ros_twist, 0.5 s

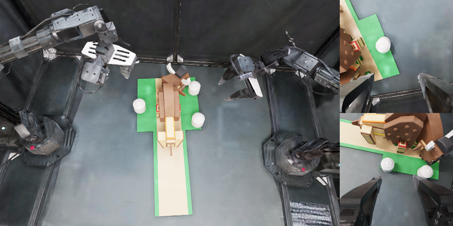R 168 -180 198, -16 69 -71, 95 31 9, 54. L 167 180 256, 1 -1 -100, 21 98 0, 62. Camera -260 -17 867, 44 2 -90, 8 -100 1

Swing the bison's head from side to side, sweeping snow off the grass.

right_twist: {linear: {x: 0.019, y: -0.021, z: 0.004}, angular: {x: 0.12, y: 0.16, z: -0.17}}
right_gripper: {position: 0.054}
left_twist: {linear: {x: 0.000, y: 0.000, z: -0.001}, angular: {x: 0.00, y: 0.00, z: 0.00}}
left_gripper: {position: 0.063}
